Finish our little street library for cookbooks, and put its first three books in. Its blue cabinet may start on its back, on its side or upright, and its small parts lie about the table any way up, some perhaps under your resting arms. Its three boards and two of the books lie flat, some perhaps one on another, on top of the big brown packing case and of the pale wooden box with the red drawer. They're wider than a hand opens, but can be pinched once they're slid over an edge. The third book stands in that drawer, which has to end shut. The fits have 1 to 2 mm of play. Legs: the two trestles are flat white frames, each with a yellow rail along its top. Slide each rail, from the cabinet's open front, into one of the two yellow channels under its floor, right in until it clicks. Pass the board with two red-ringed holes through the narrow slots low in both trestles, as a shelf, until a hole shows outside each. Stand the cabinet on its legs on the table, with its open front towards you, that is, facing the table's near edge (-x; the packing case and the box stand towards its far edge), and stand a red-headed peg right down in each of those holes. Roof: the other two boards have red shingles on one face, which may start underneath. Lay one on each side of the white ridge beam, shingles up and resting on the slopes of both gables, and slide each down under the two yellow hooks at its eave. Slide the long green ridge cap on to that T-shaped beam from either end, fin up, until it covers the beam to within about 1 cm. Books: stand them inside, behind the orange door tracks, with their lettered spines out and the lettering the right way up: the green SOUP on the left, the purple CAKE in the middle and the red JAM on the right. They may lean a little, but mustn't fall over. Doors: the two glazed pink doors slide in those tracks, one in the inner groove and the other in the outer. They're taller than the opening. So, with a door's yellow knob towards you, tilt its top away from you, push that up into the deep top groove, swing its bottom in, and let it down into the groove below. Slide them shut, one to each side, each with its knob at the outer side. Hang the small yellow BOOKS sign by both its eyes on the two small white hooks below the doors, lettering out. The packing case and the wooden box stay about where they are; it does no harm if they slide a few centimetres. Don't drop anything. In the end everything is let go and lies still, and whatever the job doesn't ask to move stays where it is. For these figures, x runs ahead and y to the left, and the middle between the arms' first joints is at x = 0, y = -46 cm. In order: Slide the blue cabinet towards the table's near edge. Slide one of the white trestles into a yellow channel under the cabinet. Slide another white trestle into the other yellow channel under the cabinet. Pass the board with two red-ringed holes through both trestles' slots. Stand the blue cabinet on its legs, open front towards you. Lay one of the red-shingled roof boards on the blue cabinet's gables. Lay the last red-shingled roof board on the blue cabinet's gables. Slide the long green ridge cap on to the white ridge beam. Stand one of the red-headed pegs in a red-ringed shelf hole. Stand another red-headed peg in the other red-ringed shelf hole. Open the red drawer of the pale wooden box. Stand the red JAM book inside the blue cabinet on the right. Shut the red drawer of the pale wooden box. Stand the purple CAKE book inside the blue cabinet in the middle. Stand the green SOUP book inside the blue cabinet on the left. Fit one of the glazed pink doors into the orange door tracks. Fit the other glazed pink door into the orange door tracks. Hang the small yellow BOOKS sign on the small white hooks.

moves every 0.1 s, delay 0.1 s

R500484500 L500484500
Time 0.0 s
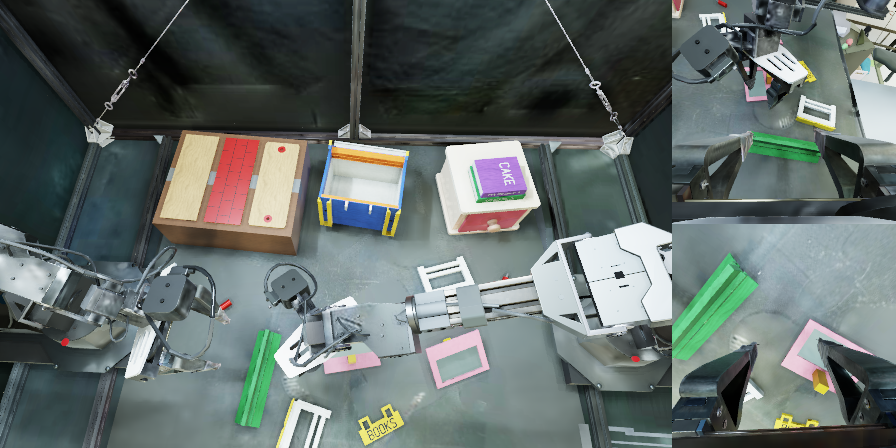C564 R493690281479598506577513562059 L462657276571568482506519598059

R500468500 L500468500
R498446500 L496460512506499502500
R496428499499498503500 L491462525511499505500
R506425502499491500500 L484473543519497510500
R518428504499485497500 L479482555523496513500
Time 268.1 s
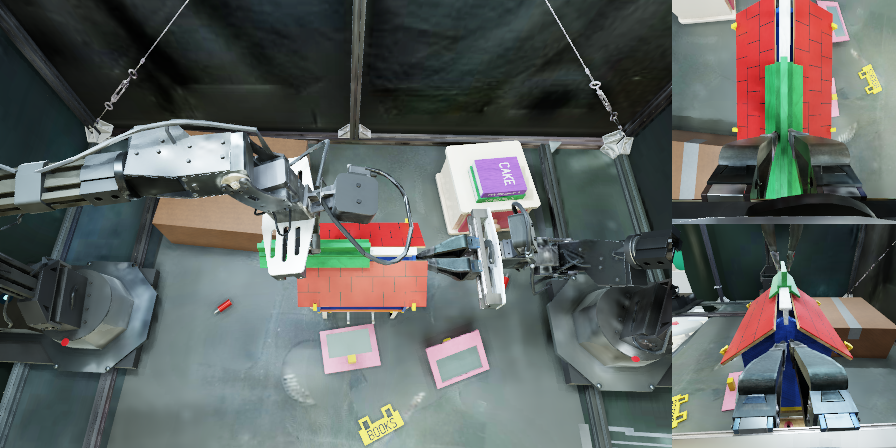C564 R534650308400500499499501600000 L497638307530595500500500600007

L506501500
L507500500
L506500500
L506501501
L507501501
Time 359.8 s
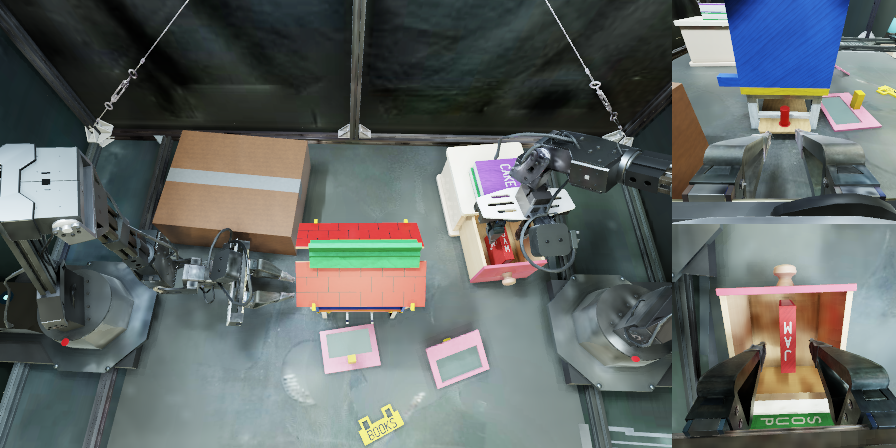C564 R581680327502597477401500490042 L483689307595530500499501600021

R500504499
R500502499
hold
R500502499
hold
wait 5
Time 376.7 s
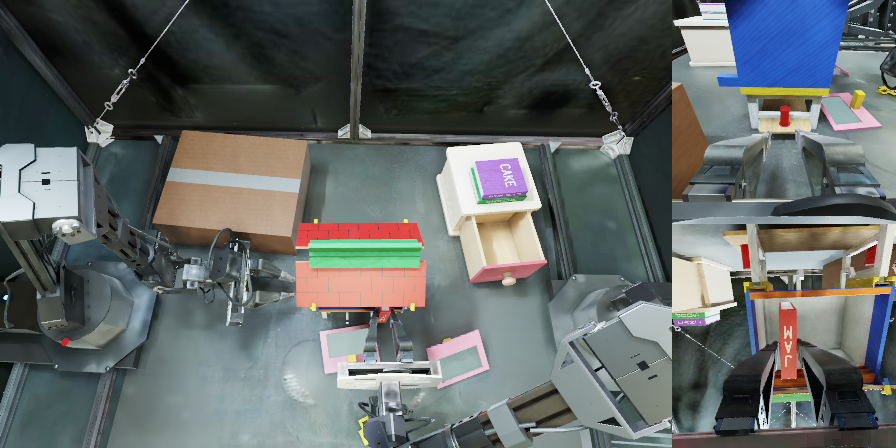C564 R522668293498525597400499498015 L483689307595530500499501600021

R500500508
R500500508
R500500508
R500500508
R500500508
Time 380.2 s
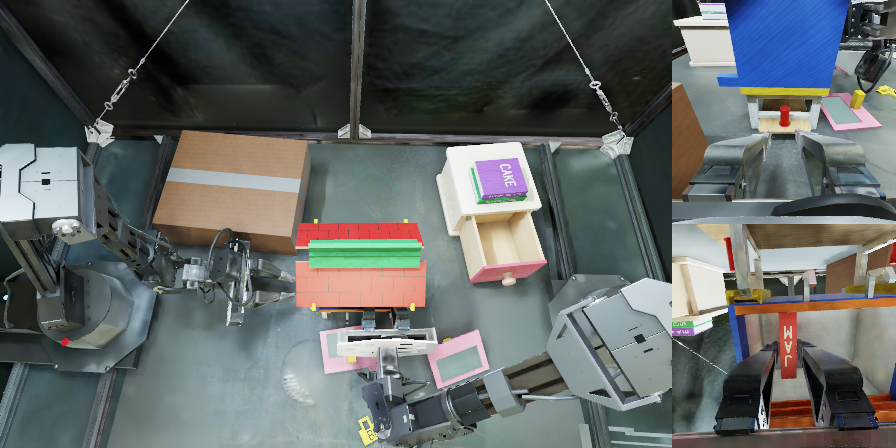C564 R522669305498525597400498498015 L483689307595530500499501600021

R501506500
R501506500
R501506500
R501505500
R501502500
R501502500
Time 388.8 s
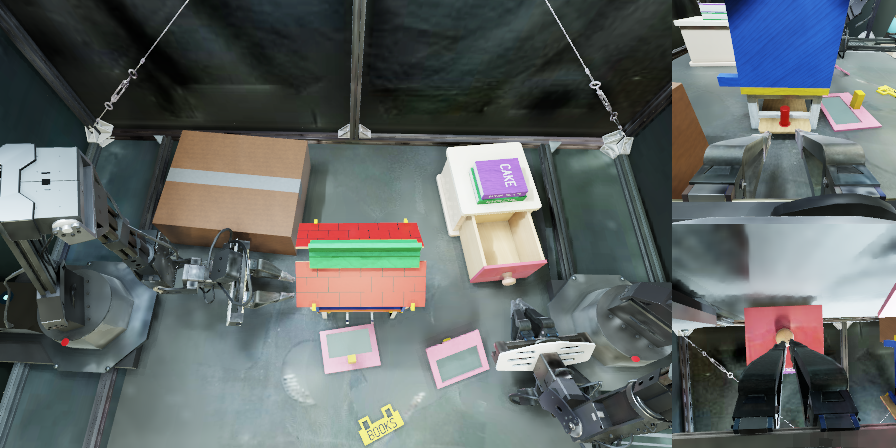C564 R583684300491551586400499490000 L483689307595530500499501600021

R500503508
R499505515
R498505520
R497504520
R498502519
R498501519
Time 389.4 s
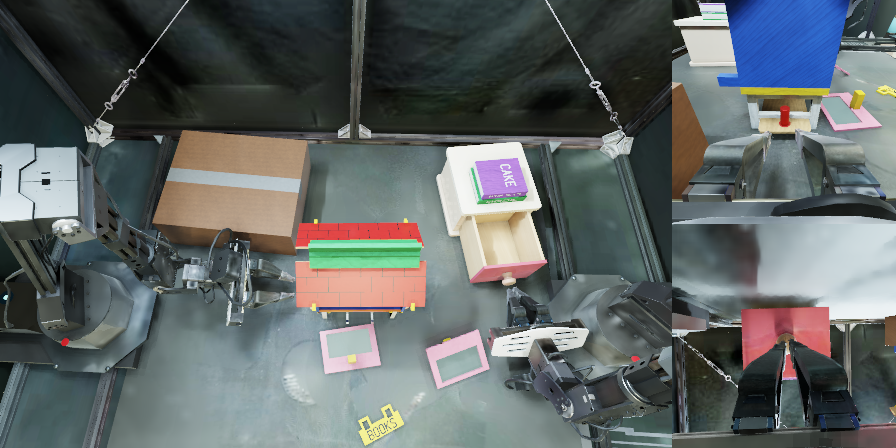C564 R583686308492551586400501491000 L483689307595530500499501600021

R497500519
R497500519
R497500519
R497499519
R497499520
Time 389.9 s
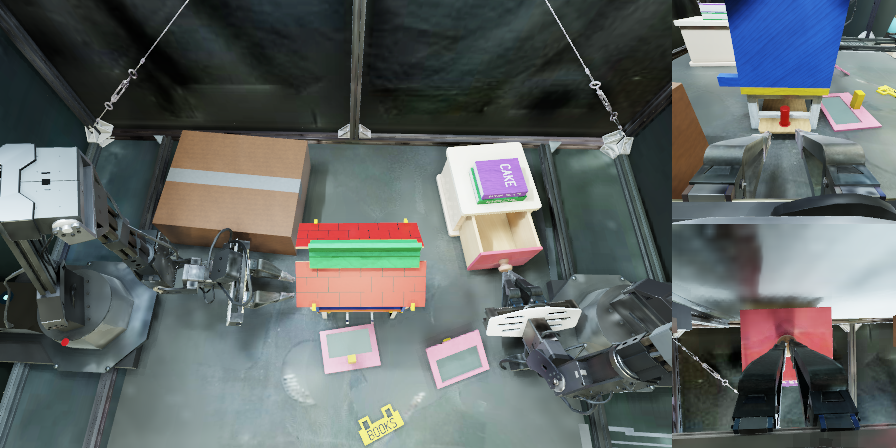C564 R582686315492551586400500491000 L483689307595530500499501600021

R497499520
R497499519501499501500
R497499519
R497500519
R497499519
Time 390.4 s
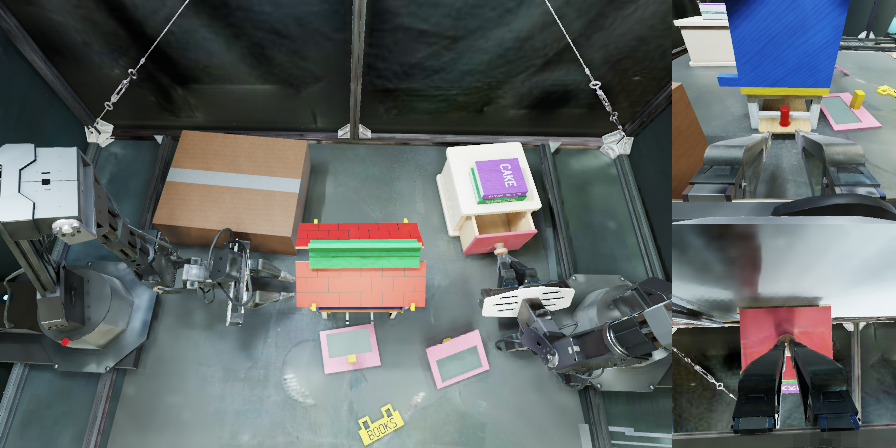C564 R581686324492550586400500490000 L483689307595530500499501600021

R497500519
R497499519
R497499520
R497499519
R498499516
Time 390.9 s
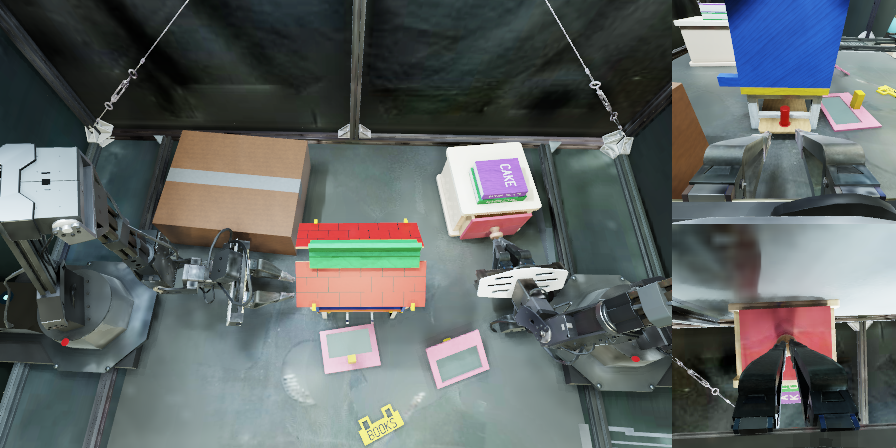C564 R580686332492551586400499491000 L483689307595530500499501600021

R498499513
R499500508
R500500505
R502498496
R503497489
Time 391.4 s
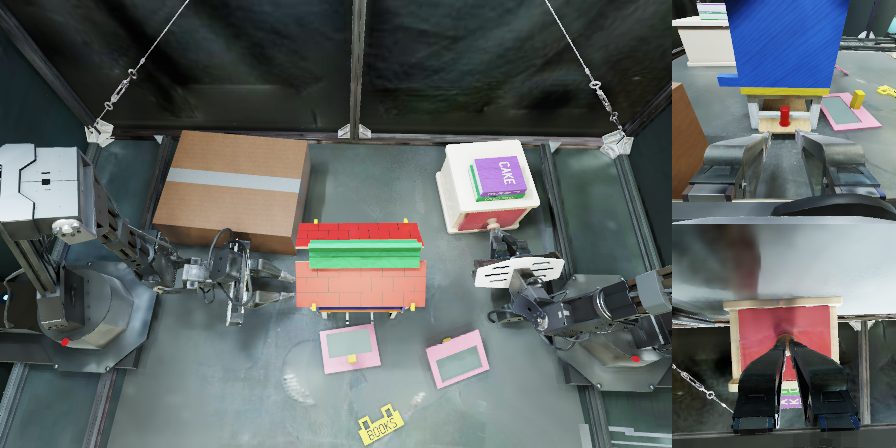C564 R580686335491551586400499491000 L483689307595530500499501600021

R501496486
R500496486
R500496489
R499496490
R499497490
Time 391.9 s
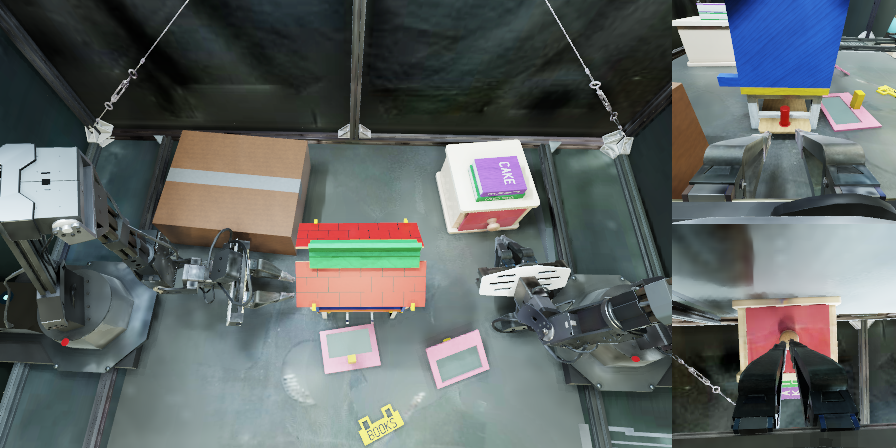C564 R581684330492550586400499491000 L483689307595530500499501600021

R498497490
R497497490
R497497493
R496497495
R496498497
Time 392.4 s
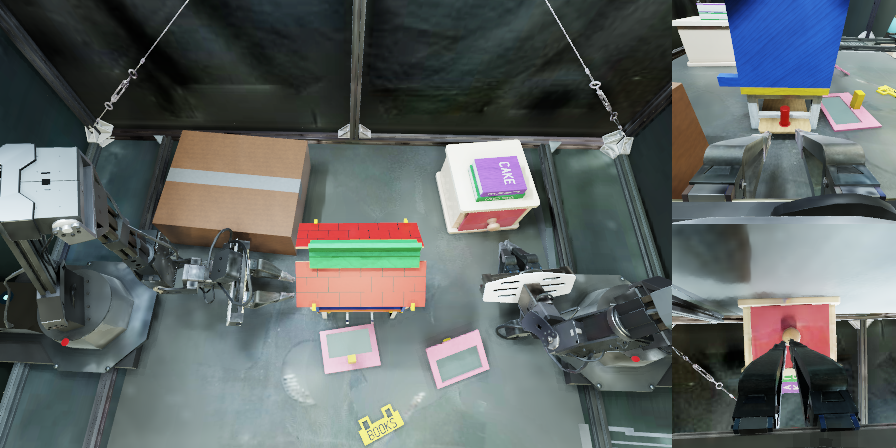C564 R582684328492550586400500491000 L483689307595530500499501600021

R495498497
R495499497
R495499497
R495499497
R495499497
R495499497
R495499497
R495499498
R495499498
R495499498
R496499498
R496499498
R496499498
R496499498
R495499498
R496499498
R496499498
R496499498
R495499498
R496499498
R496499498
R496499498
R496499498
R498487497501504500514
R500475497502508499507
R507463495499516495506
R514457493496521491500
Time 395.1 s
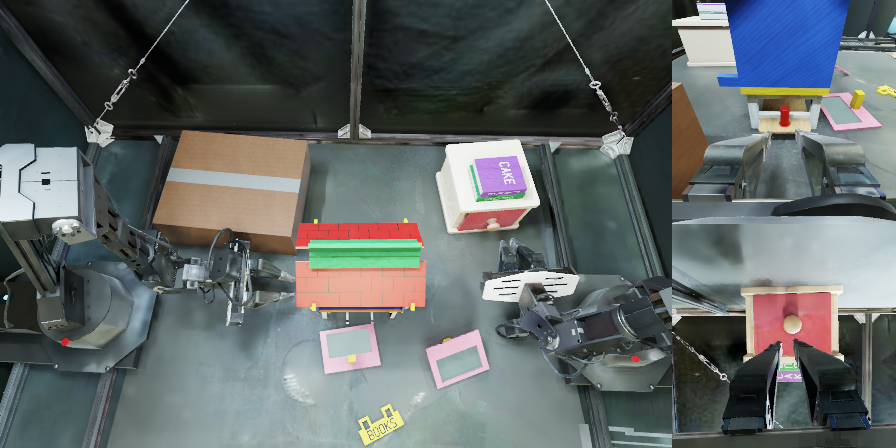C564 R583676327501549587400504499007 L483689307595530500499501600021

R517457491487524486509
R518460490480524483508
R511465491473521485511
R506468493469517487508
R497471501465512493511
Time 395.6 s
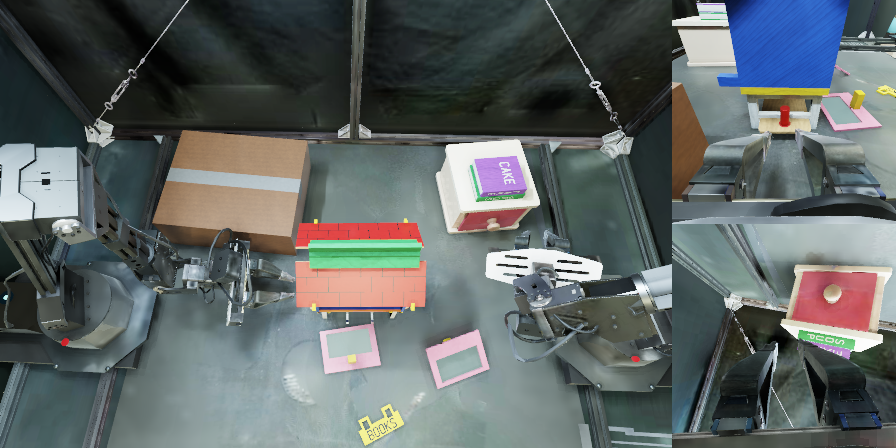C564 R589660323540566563409534523022 L483689307595530500499501600021

R490473508464508497508
R484477520466504503511
R481480528469502507507
R480486540473499512508
R479489549477497516505
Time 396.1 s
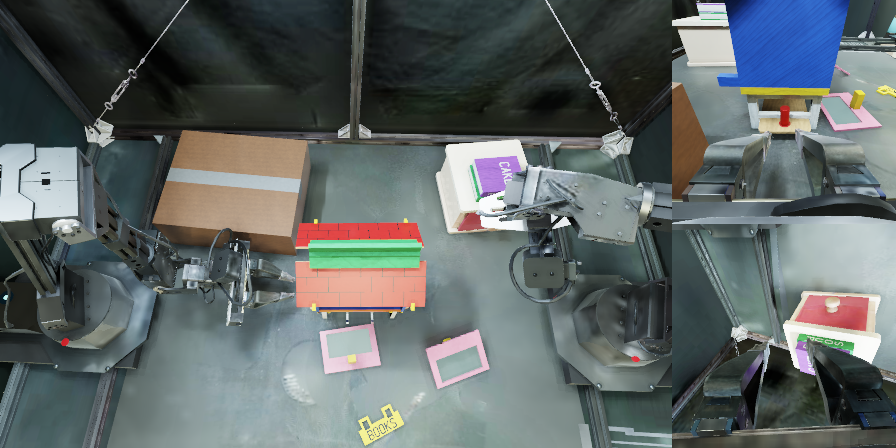C564 R585652332542589520409541506037 L483689307595530500499501600021

R481495558482496520500
R482500564486496522500
R485505561491497521500
R487507557495497520500
R486505547499498518500
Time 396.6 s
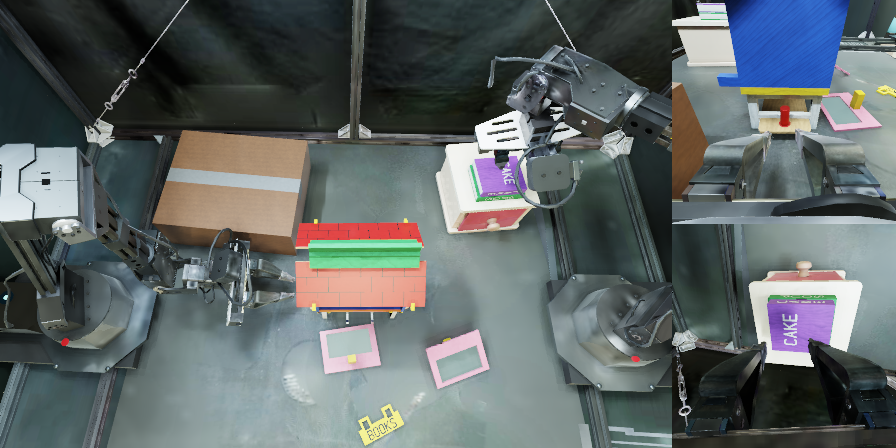C564 R580654354517599501402517493040 L483689307595530500499501600021

R486502541501499516500
R490500528501499511500
R493499518501500508500
R496500508501500504500
R499501503
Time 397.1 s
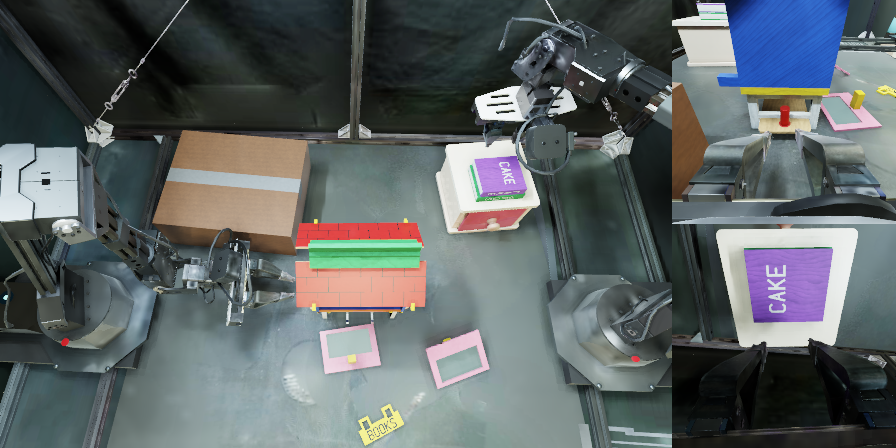C564 R577657366501600499400500490040 L483689307595530500499501600021

R500499502
R500498502
R500497502
R500497502
R500497502
R500497502
R500497502
R500497502
R500497502
R500497502
R501497502
R500497501
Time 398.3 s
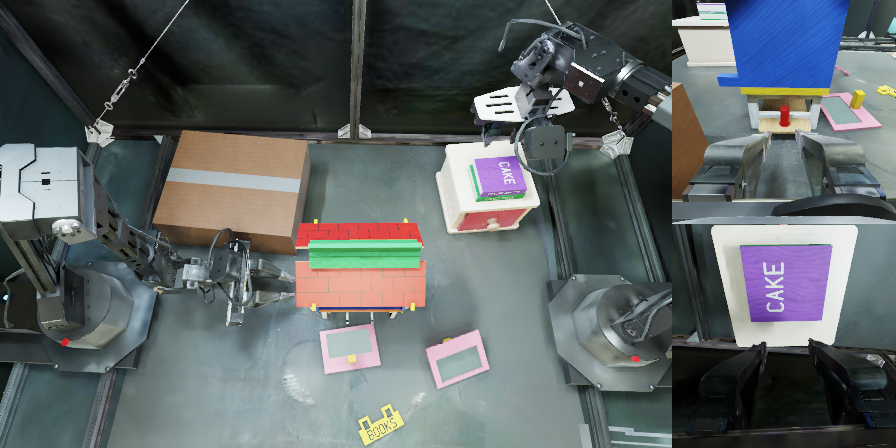C564 R577658366500600500401500490040 L483689307595530500499501600021

R500497501
R499497500
R500497500
R500497500
R499497500
R499497500
R500497500
R500497500
R500497500
R499497500
R500497500
R499498500
hold
R499508500500501500500
R499517500
R499522500
R499524500
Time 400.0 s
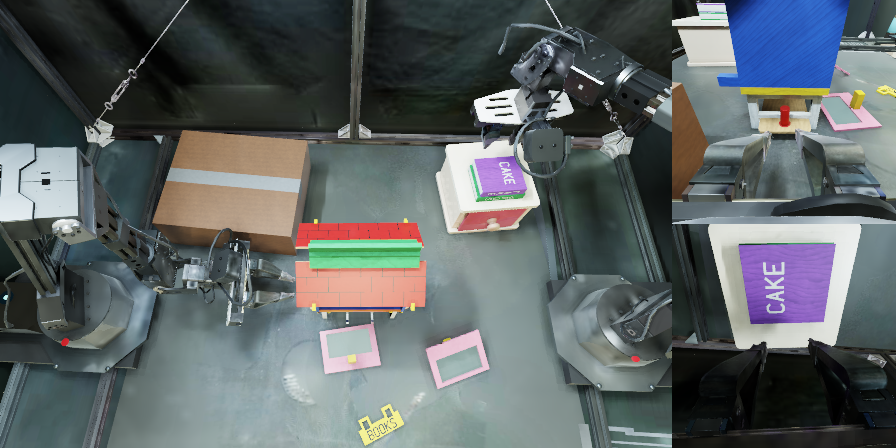C564 R577661367499600501400499490040 L483689307595530500499501600021

R500523500
R499522499
R499518499
R500514499
R500510496
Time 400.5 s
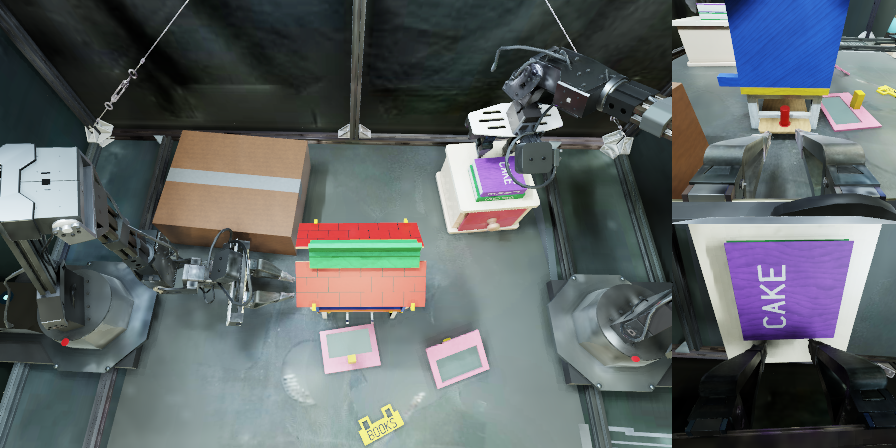C564 R577668367499600501400499490040 L483689307595530500499501600021

R500506493
R501504489
R501502485
R500500482
R499500481
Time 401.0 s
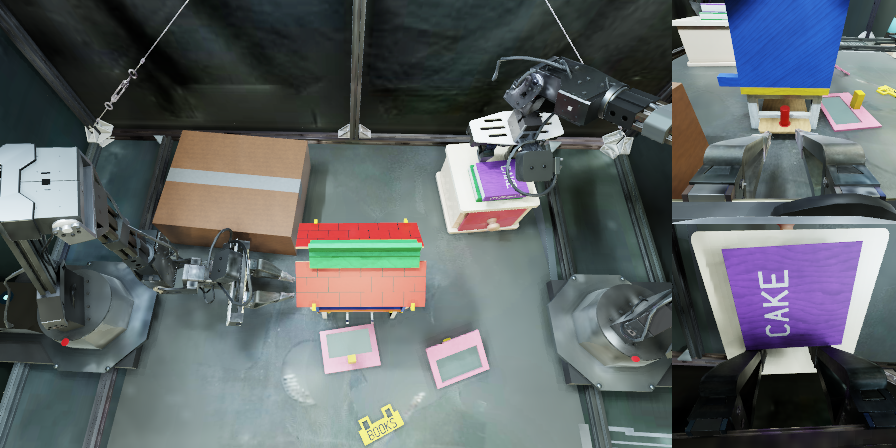C564 R578670363499600500400499491040 L483689307595530500499501600021

R498500486
R498501491
R498497497
R497493500
R497489500
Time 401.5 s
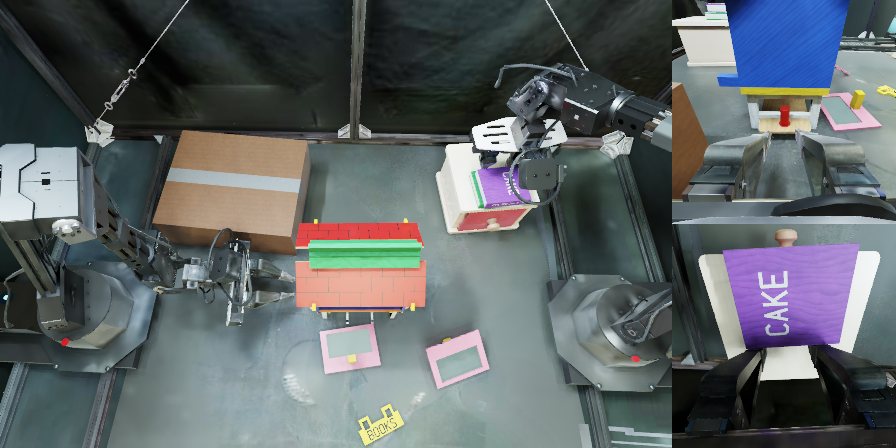C564 R579669360500600500400500491040 L483689307595530500499501600021

R496485501
R496488500
R496492499
R497495494
R498496489
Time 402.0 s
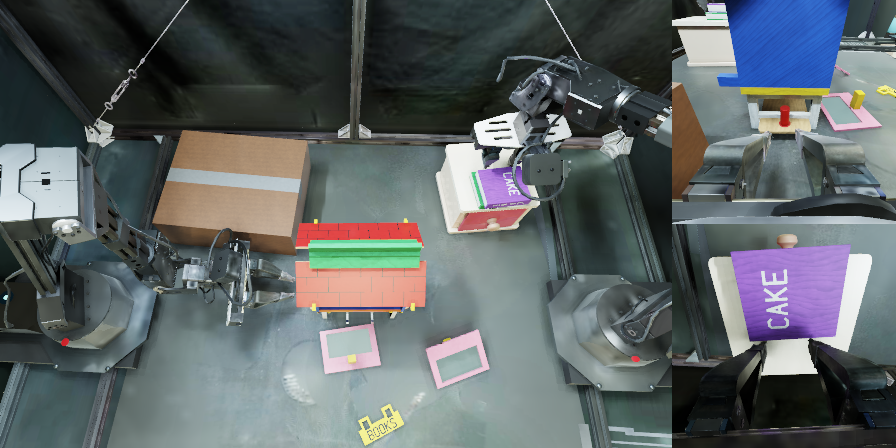C564 R579666360500600500400500491040 L483689307595530500499501600021

R499498483
R499500482
R499500485
R499501488
R498496493
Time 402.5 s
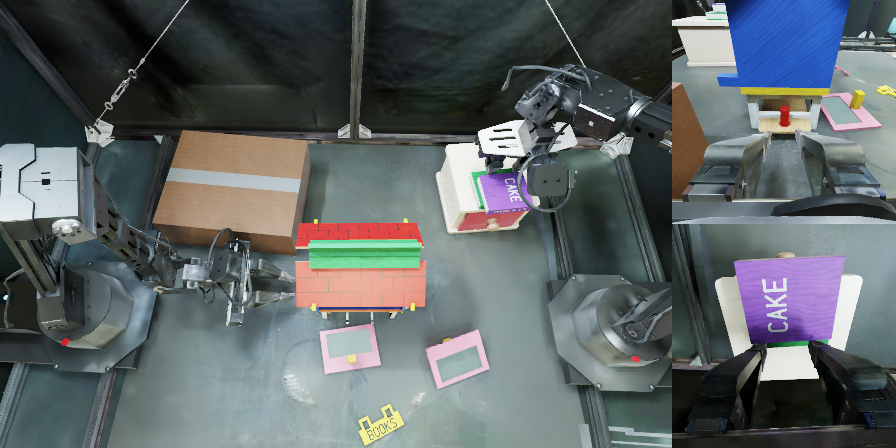C564 R579665355499600500400499491040 L483689307595530500499501600021

R498490497
R497480500
R496471505
R496478504
R497487503
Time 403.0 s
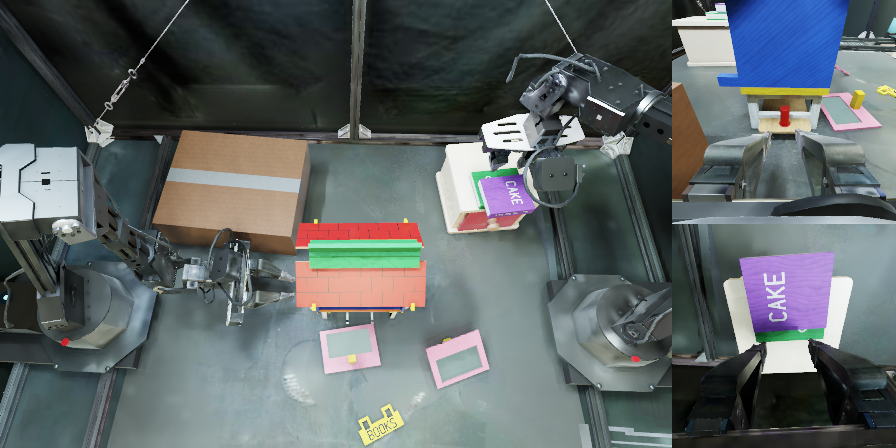C564 R579658354500600499400500491040 L483689307595530500499501600021

R498495502
R498496502
R498496502
R497496502
R497497502
R498497502
R498497502
R498497502
R498497502
R497497502
R498498502
R499498501
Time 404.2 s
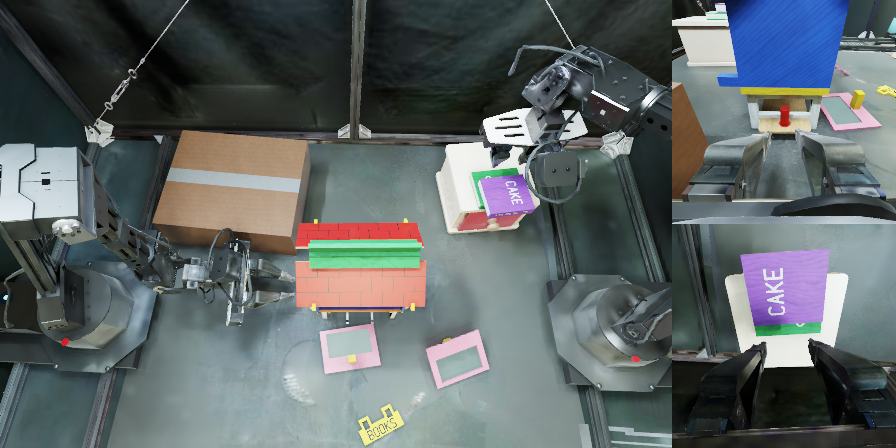C564 R579657355500600500400500491040 L483689307595530500499501600021

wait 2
R500490499499507501500
R502480498498513502500
R504473495495522504500
R507469493494527505500
R508473491493531505500
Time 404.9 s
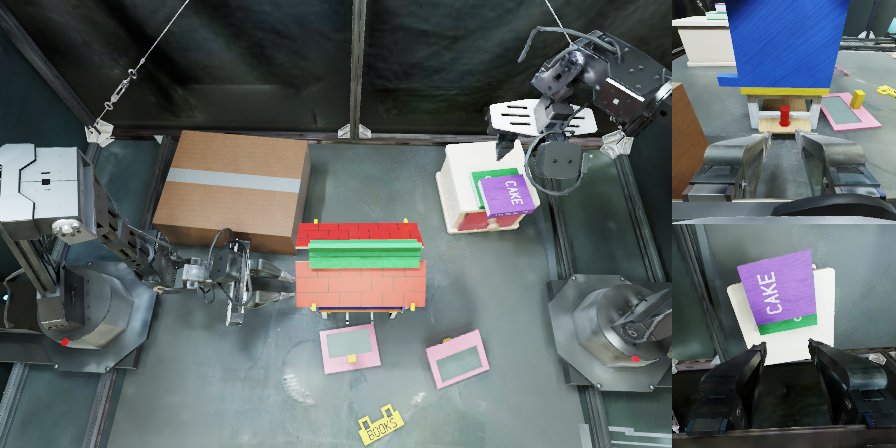C564 R580649353496600496401496514040 L483689307595530500499501600021

R508478489492532505500
R506490489492533505500
R505499489491533505500
R505513488490533505500
R506523487489533504500
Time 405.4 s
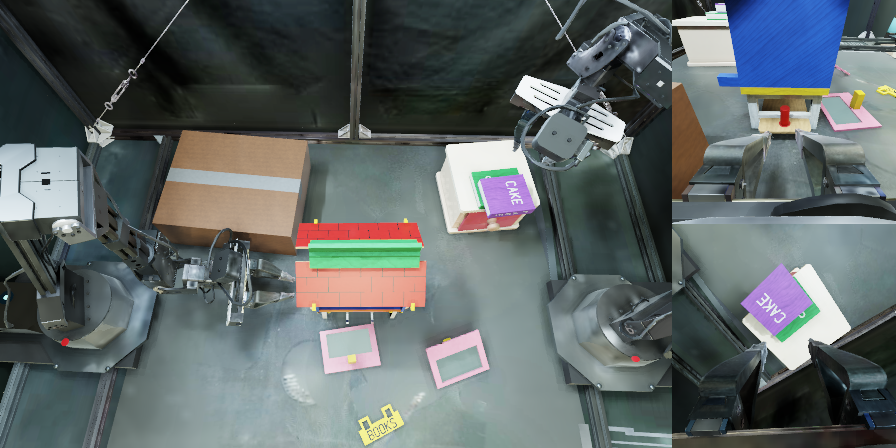C564 R582644349486599491419494558040 L483689307595530500499501600021

R504519491492521502500
R501511495496509501500
R500506497498502501500
R500504498
R500504498
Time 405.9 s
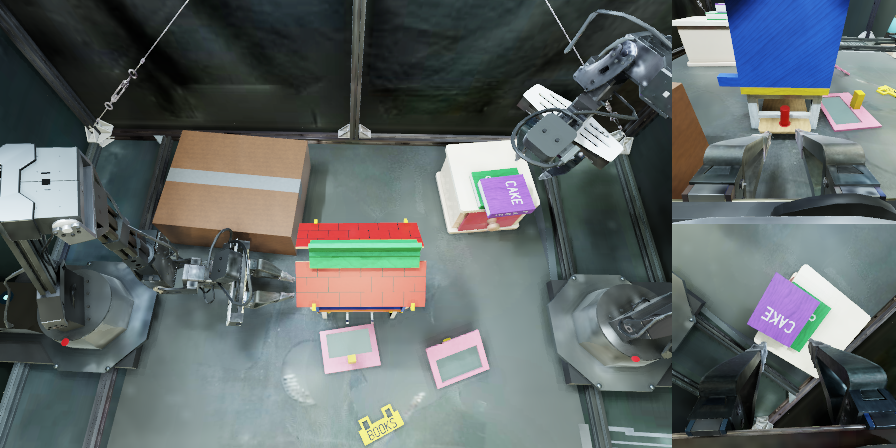C564 R584648347480597488434496575040 L483689307595530500499501600022

R500504498
R500504498
R500504498
R500504498
R500504498
R500504498
R500503499
R500502499
hold
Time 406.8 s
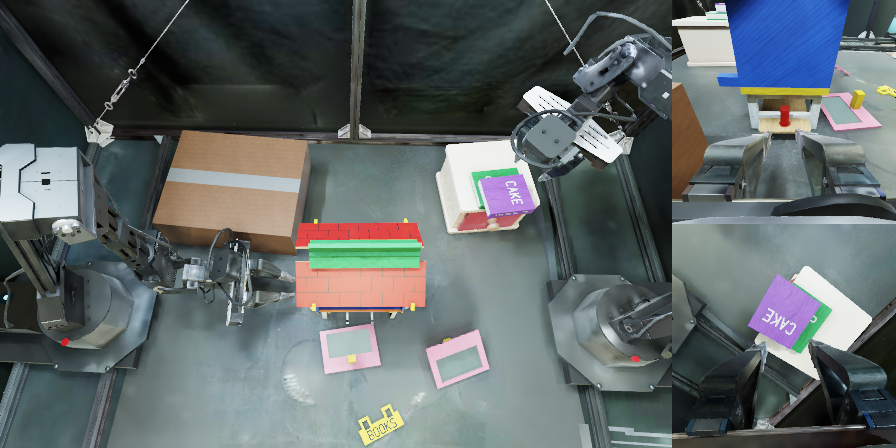C564 R584649346480597487434496575040 L483689307595530500499501600022

hold
R499493495498497497500
R497484490497493494500
R494484478496485489500
R492489467496479485500
R495498460496474481500
R498504458496471478500
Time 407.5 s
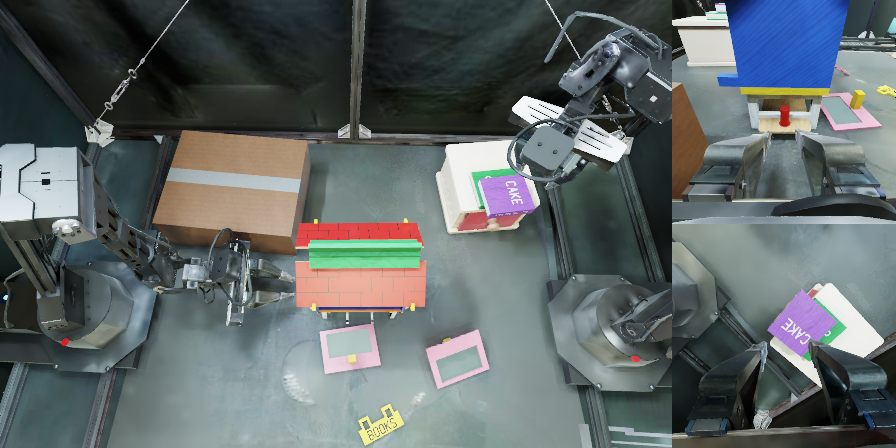C564 R583645338497598479422510562040 L483689307595530500499501600022

R503508461498471477500
R507511463499470476500
R512514467501471475500
R514514470503470475500
R516513476505470476500
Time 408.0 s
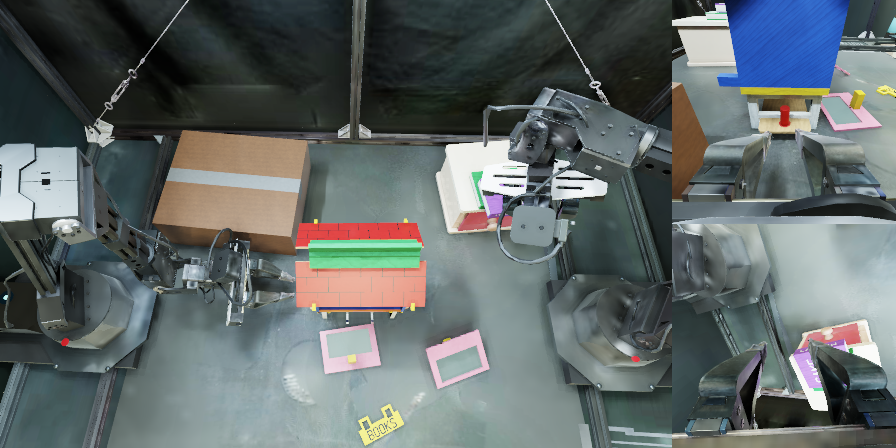C564 R584649321538591484412541525040 L483689307595530500499501600022

R517512479506469476500
R517510485508469476500
R516508489510469477500
R514506494512469478500
R512505497513469479500
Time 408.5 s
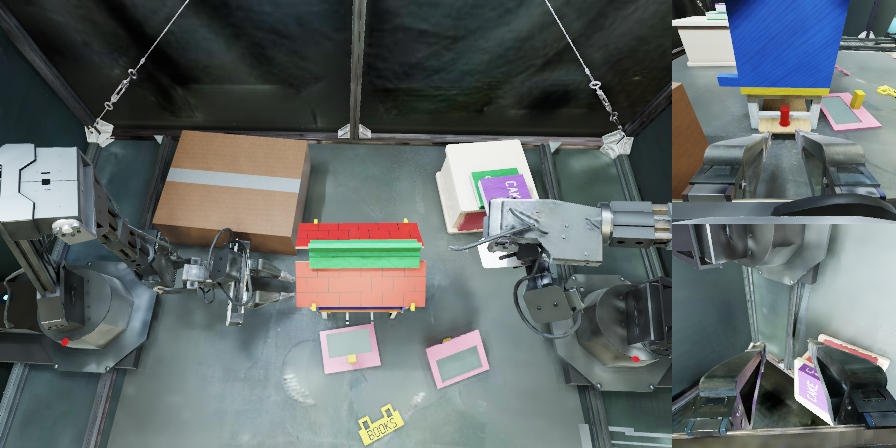C564 R591654313568570521429570492040 L483689307595530500499501600022

R508504501515468480500
R506502503515468481500
R502501505516468483500
R500500506517468484500
R495500507518468485500
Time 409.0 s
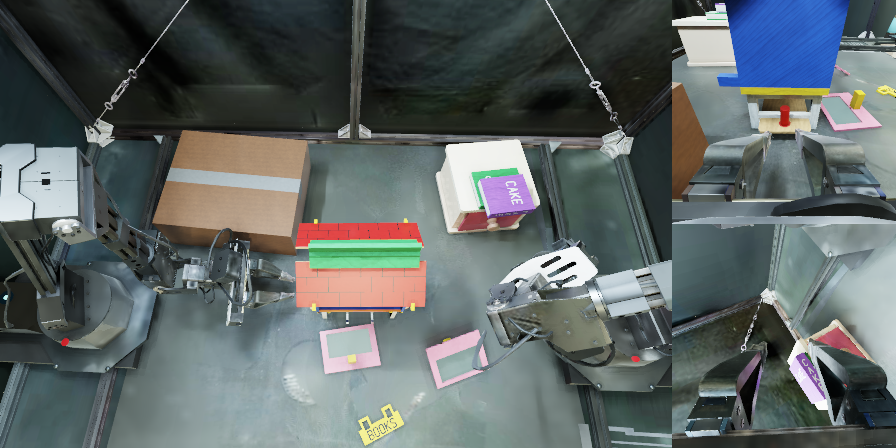C564 R593655313564546561454587483040 L483689307595530500499501600022

R492500508518467486500
R488500509519467488500
R485500509519466489500
R482503509518465489500
R480505509517465489500
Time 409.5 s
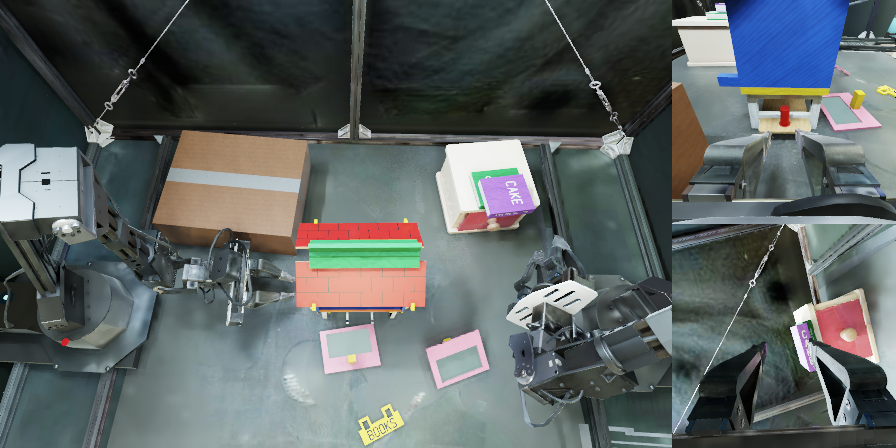C564 R588656317528514595480598491040 L483689307595530500499501600022

R480510511514467489500
R481515513511470488500
R488519515507478488500
R494512510504487492500
R498505505503494495500
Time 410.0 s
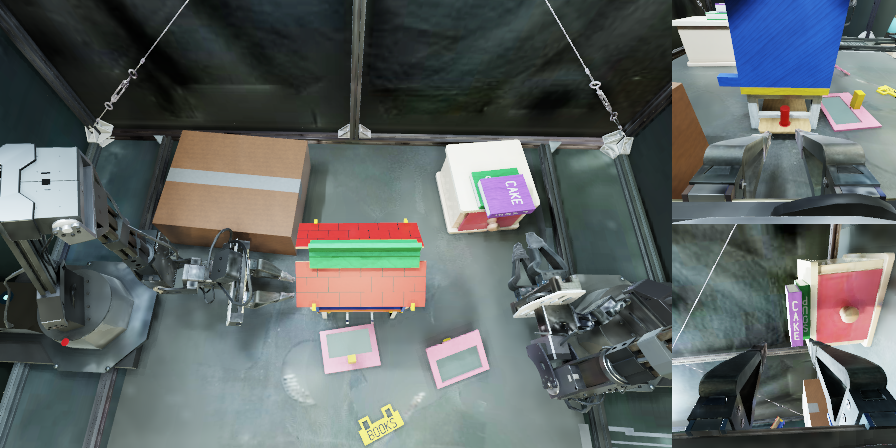C564 R582662322494501600494600498040 L483689307595530500499501600022

R500500502503497497500
R500499502502498498500
R500499502502498498500
R500499501502499498500
R501498501502499498500
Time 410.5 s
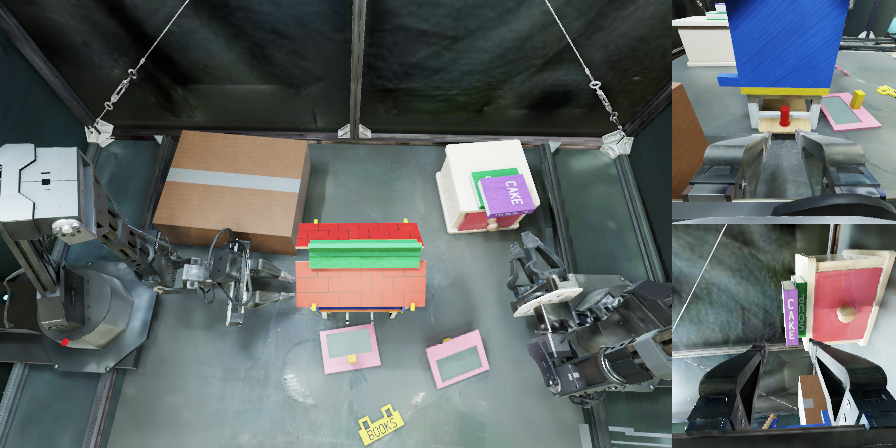C564 R582663322491501600496600499040 L483689307595530500499501600022

R501498501502499498500
R501498501502499498500
R501498502
R501498502502499498500
R501498501502499498500
R501498501502499498500
R501498501502499498500
R501498501502499498500
R501498502502499498500
R500498501502499498500
R501498501502499498500
R500498501502499498500
R500498501502499498500
R501498501502499498500
R501498501502499498500
R500498501502499498500
R500498501502499498500
R501498501502499498500
R501500503502498497500
R501500504502498497500
R501499504502498497500
R501499502502498498500
R501499502502499498500
R501498502502499498500
R501498502502499498500
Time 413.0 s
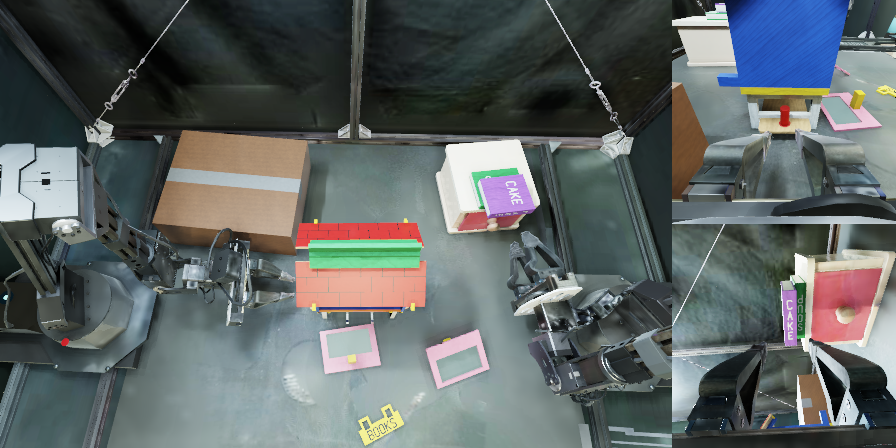C564 R582663323490501599497600499040 L483689307595530500499501600022

R501498502502499498500
R501498502502499498500
R501498502502499498500
R501498502502499498500
R501498502502499498500
R501499501502499498500
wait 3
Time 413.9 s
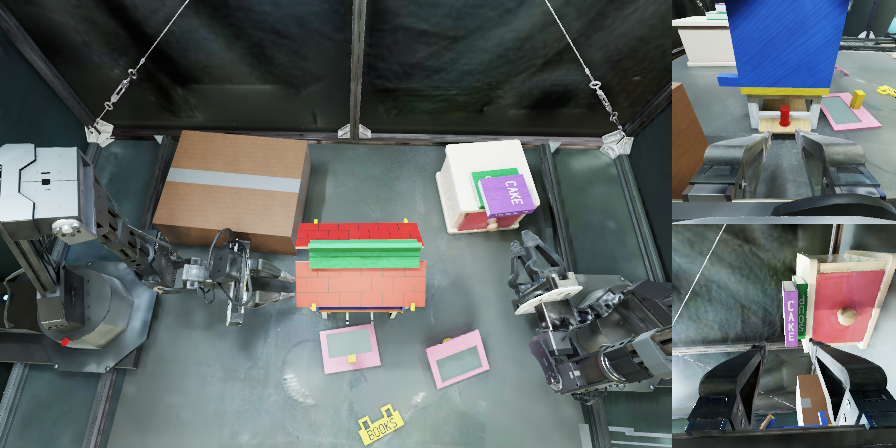C564 R582663323489500599498600500040 L483689307595530500499501600022

hold
R498500505
R496502510501499499500
R496503513
R496503512
R496503510499499500500
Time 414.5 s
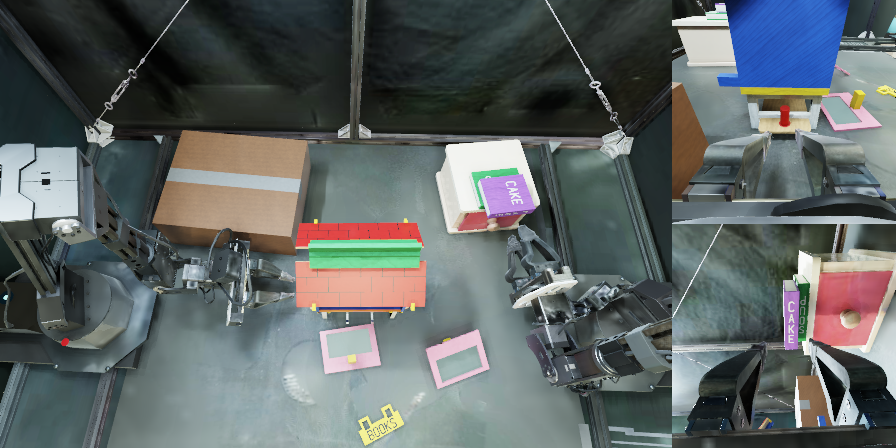C564 R581664327488499599500600501040 L483689307595530500499501600022

R498502506
R498502506
R498502506
R498503508499500500500
R497503507
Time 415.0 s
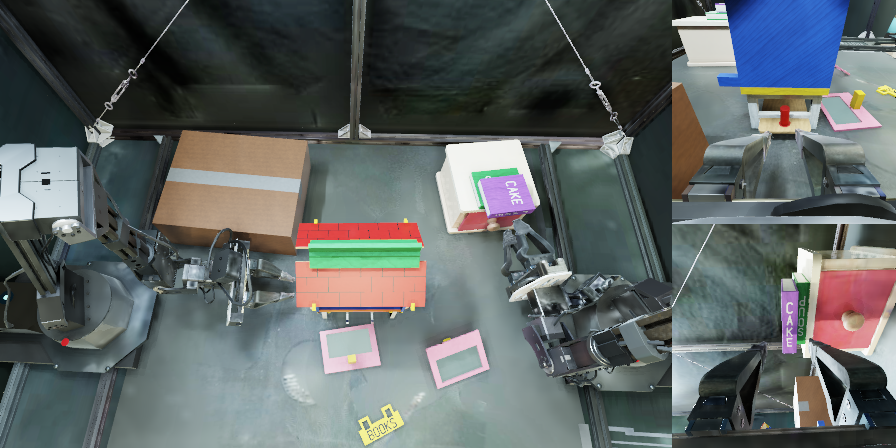C564 R580664329487499599500600501040 L483689307595530500499501600022

R499502505
R499501502
hold
hold
hold
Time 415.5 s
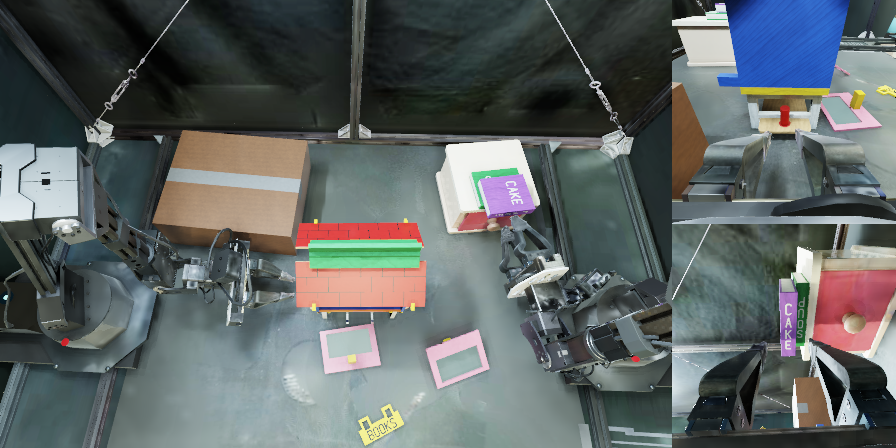C564 R579665330487500599501600500040 L483689307595530500499501600022

R500501506
R499501511
R499501513
R499500509
R499500507
R499500507
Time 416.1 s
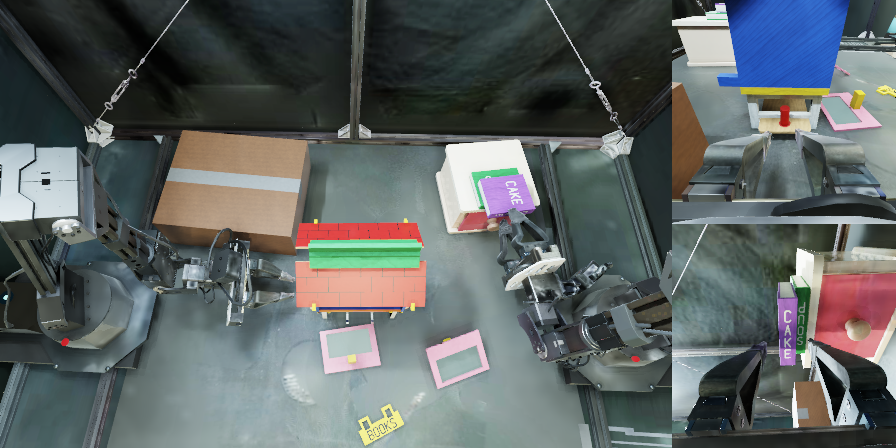C564 R579665334487500599501600500040 L483689307595530500499501600022

R499500508
R499500508
R499500508
R500500505
R500500503
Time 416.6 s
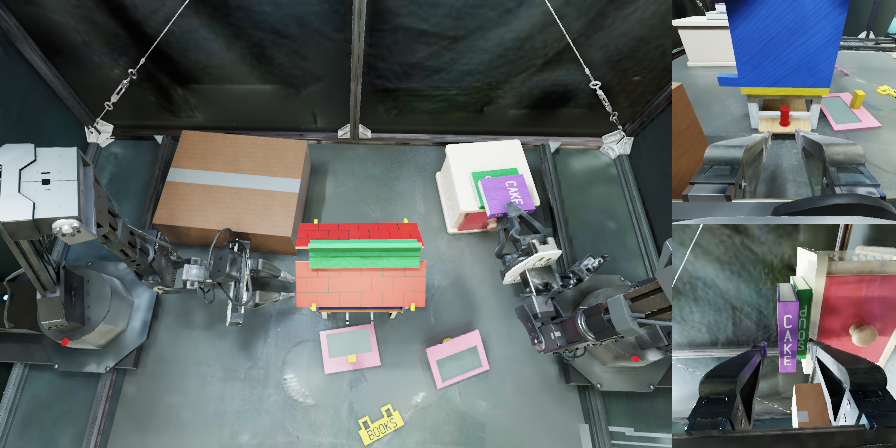C564 R578665337487500599501600500040 L483689307595530500499501600022

hold
hold
hold
hold
R501500500500501501460
R500500500500501501460
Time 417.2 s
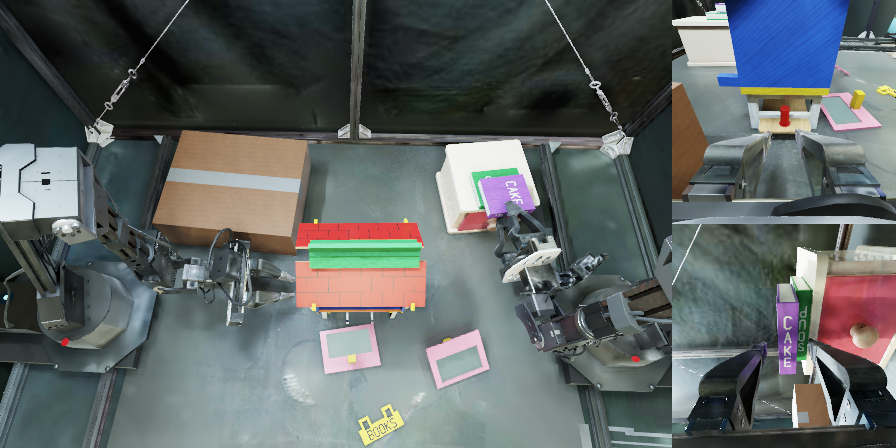C564 R578665338487500599501600500033 L483689307595530500499501600022

R500499500500501501475
R500500500500500500484
R500500500500500500484
R500500500500500500484
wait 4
R499486500499500502490
R498472499499500504490
R495464498497500515490
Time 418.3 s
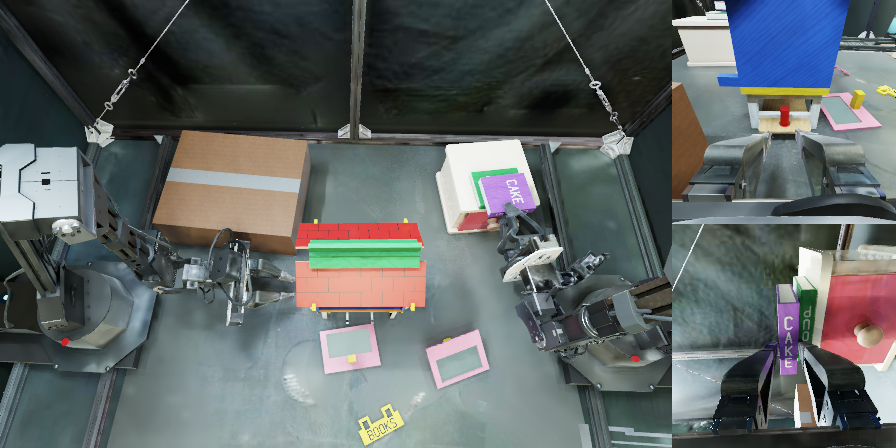C564 R578661338487501599499600499018 L483689307595530500499501600022

R491461496495500526490
R487458495493500534490
R485456493492499538490
R485455492492499540490
R486455490492498540490
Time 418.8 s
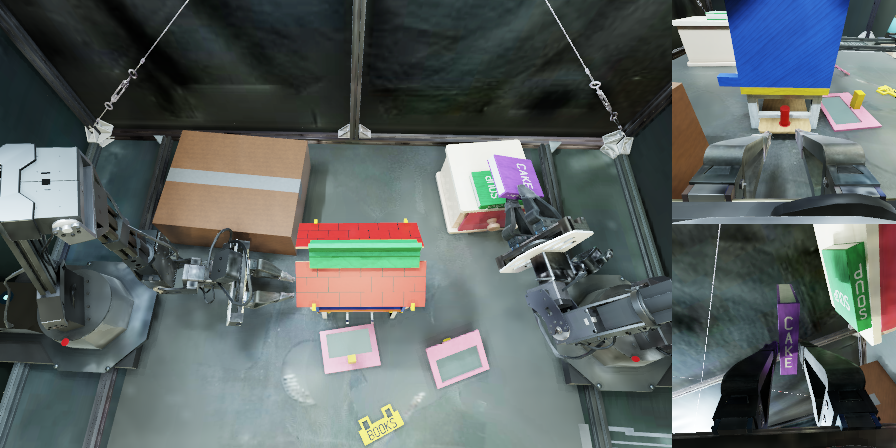C564 R576646337488503599458591492018 L483689307595530500499501600022

R487455490492498540490
R488455490492498541490
R488456489491498541490
R488457488491498540490
R488459487490499540490
